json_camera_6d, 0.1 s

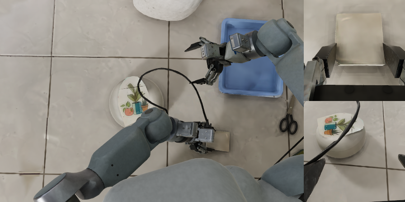R 109 -104 1294, -74 21 64, -12 -97 19, 101. L 211 134 1426, 68 21 70, -10 98 -19, 60. Camera 1440, 0 -19 -98
{"right": {"position": [0.109, -0.104, 1.294], "rotation": [-0.660, -0.060, -0.749, -0.122, -0.975, 0.186], "gripper": 0.101}, "left": {"position": [0.211, 0.134, 1.426], "rotation": [0.726, -0.058, -0.685, -0.102, 0.976, -0.191], "gripper": 0.060}}

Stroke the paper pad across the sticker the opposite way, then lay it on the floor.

{"right": {"position": [0.109, -0.104, 1.294], "rotation": [-0.660, -0.060, -0.749, -0.123, -0.975, 0.186], "gripper": 0.101}, "left": {"position": [0.209, 0.137, 1.432], "rotation": [0.730, -0.055, -0.682, -0.105, 0.976, -0.192], "gripper": 0.020}}
